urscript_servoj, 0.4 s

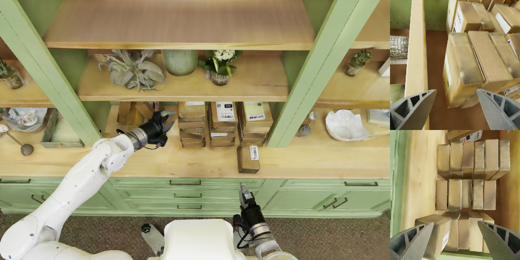R joints 27 60 -90 -132 -73 6 -15, 335 -185 117, 96 25 -15, 14 4 99, 57. L joints -142 23 145 -108 14 -6 -19, 572 98 288, 70 -66 -27, -20 18 -96, 50. Camera -3 3 1085, 54 0 -84, -1 -100 -1
servoj([0.4658, 1.0460, -1.5669, -2.3000, -1.2691, 0.1057, -0.2602]) # right
rq_move(87) # right
servoj([-2.4720, 0.3991, 2.5378, -1.8924, 0.2404, -0.1091, -0.3396]) # left
rq_move(107) # left

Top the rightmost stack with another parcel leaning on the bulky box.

servoj([-2.4848, 0.3932, 2.5589, -1.8737, 0.3648, -0.1160, -0.3530]) # left
rq_move(38) # left
